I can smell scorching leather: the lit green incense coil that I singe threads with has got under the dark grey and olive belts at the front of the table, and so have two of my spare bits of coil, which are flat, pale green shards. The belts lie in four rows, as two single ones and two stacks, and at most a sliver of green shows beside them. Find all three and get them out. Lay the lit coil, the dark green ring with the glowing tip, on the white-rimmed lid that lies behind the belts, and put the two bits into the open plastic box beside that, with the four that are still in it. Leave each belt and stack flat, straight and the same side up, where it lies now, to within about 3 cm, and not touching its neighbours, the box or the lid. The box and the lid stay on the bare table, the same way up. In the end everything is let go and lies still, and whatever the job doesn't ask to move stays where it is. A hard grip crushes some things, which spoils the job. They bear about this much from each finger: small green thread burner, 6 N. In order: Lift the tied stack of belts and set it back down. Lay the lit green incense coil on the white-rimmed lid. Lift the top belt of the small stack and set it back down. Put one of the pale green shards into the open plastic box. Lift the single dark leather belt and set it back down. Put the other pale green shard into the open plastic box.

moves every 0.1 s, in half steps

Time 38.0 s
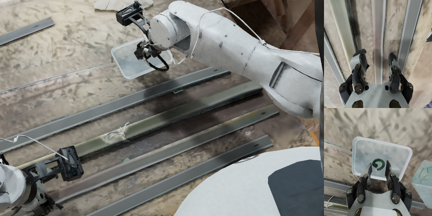C563 R508711402472592529576502565039e585636337 L457705295535592517546499411058e422607218

R500498500500500500512 L503522499
R502500501 L504522500498500499500
R506474497 L504520500
R509446491 L504518500
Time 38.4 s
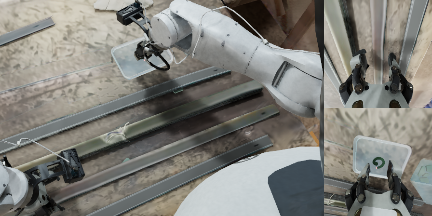C563 R509708401473592529576502565050e587636337 L457710294535592517546498411058e422609220

R509432491 L503514499
R510438490 L503510502
R509448491 L503508502
R508458493 L503506502
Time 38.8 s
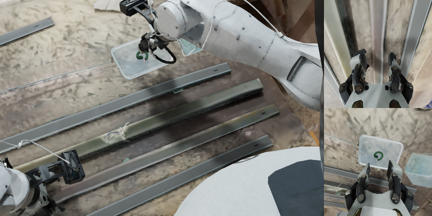C563 R511697398473592529576502565050e593634340 L457712294535592517546498411058e423610220

R505474496 L503504499
R505478496 L503502502
R506480494 L503502502
R505478496 L503502502
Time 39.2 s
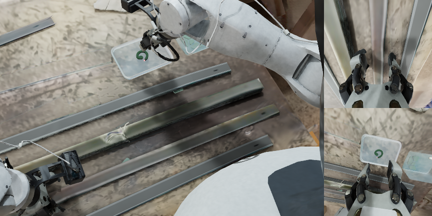C563 R511692397473592529575501566050e596633341 L458713294535592517546498411058e423611221

R506482497
R504484497 L502502501
R504486497 L500502500
R504486497 L500502500
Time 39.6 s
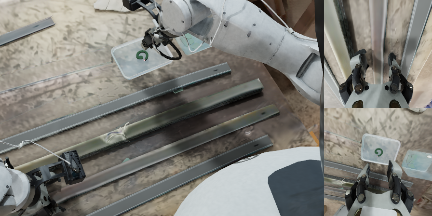C563 R512690396473592529575501566050e597632341 L458713295536592517546498411058e423611221

R504486497 L500502500
R504490497
R503494499e508488507
Re506488506 Le498494508
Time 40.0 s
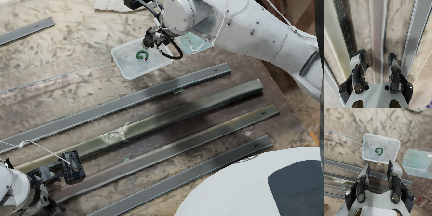C563 R513688396472592529576502565050e599631342 L458713295536592517546498411058e423611221

R503498504 Le498494508
hold
hold
hold
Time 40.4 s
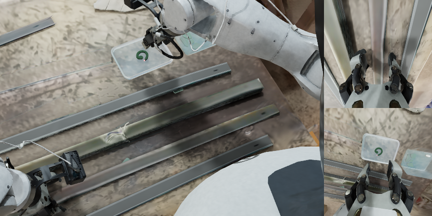C563 R513688396473592529576502566050e599631342 L458713295536592517546498411058e422610221

R495500472500490500500 L498502499498500499492
R489500446500478500500 L498504499498500499492
R487502429499472497500 L500504500500500500484
R489504425499472497500 L502504497500500500484
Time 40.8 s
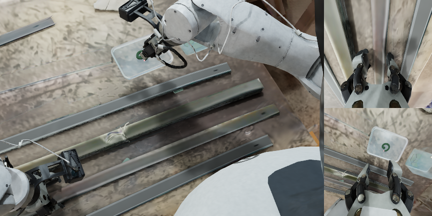C563 R511687386469592525565501576050e602632342 L457713295536592517546498411043e422610222

R492502441499476497500 L504506493498500499484
R492504441499476497500 L503506495497500501484
R489502434499474497500 L501504494497500501484
R490504440499478497500e510488506 L501504494498502499484
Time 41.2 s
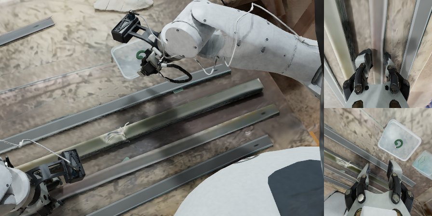C563 R509688375467592520553501585050e604632342 L458713295536592517546498411033e422610222

R492502441498476499500e510484508 L501484494498502499492
R491500438501474498500 L501462494498500499492
R490500444501478498500 L498458503502500501492
R489502441501476498500 L499452506
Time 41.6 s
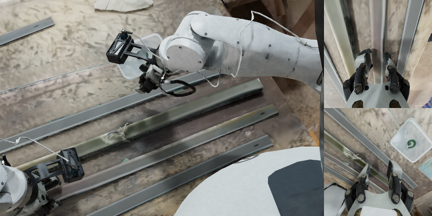C563 R507688363465593514538501592050e605631343 L458708294536592516546497411033e422608220

R489502434501472498500 L501442503
R490502440499476497500 L500446504
R490502440499478497500e493484508 L508462486502504501490
R488500431499474497500e491482509 L519472467500506500490
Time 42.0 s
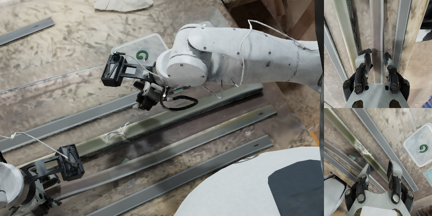C563 R504688349464593506520501598050e604630343 L459698292536592515545497411033e422603216

R489500441501476498500 L517480466500506500490
R489500441500476500500 L517508466
R490502432501472498500 L520532463500504500490
R490502440501476498500 L519532465
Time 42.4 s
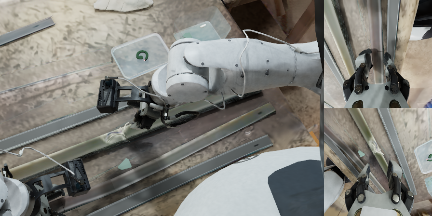C563 R502688337464593500502500600050e602629343 L462700285536592515542498409032e423601212

R489512441499476497500e481488505 L514536476
R489520437499470497500e477488503 L510548483
R493516455501478498500 L511538485
R494524465501482498500 L509516491
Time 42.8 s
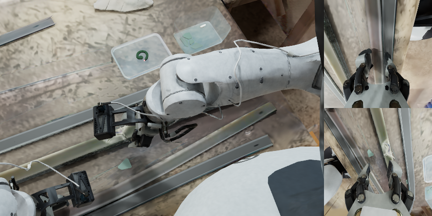C563 R500691327466594494485501599050e598628343 L463707282536592514542498409032e423602213

R494534465501478498500 L504502500
R497538464499480497500
R498526478498488499500
R497522485498490499500
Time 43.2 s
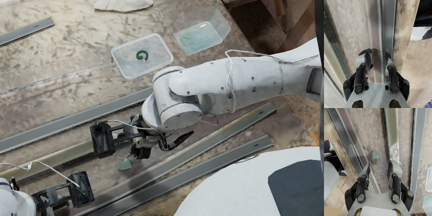C563 R499697321467594490474501597050e596630343 L463708282536592514542498409032e423603213

R498522487501490498500e489498499
R499522486501490498500
R499516490500492500500
R498512495500494500500
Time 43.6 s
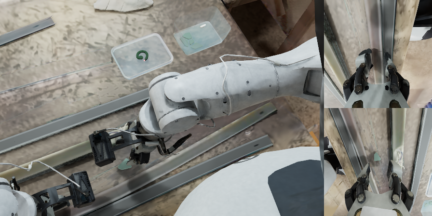C563 R499700319468594488468501595050e594630342 L464708282536592514542498409032e423603213

R501514494
R499514493501496498500
R500514491501494498500
R499510493500494500500
